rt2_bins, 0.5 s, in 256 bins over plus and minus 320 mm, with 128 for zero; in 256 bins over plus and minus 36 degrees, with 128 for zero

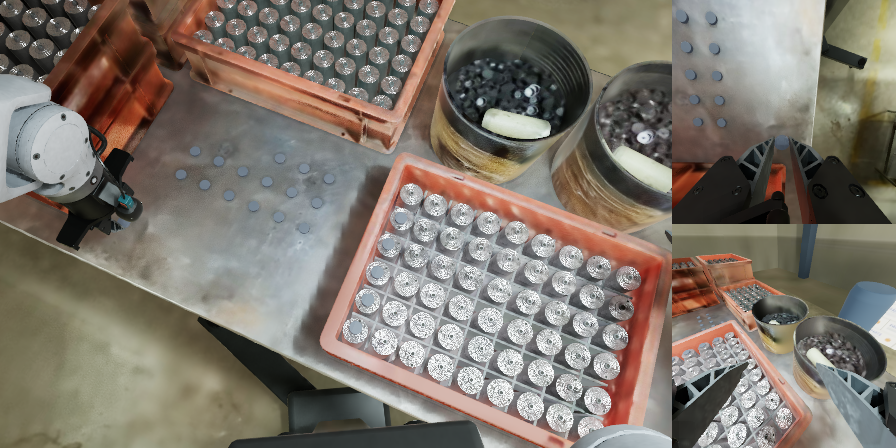R 251 -413 278, 78 28 -56, 35 -94 1, 78. L 368 304 110, 0 0 -100, -89 45 0, 17. Camera 102 7 793, 33 -2 -95, -8 -100 0

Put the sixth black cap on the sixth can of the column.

0 128 128 128 128 128 128 0 129 110 141 128 128 127 225
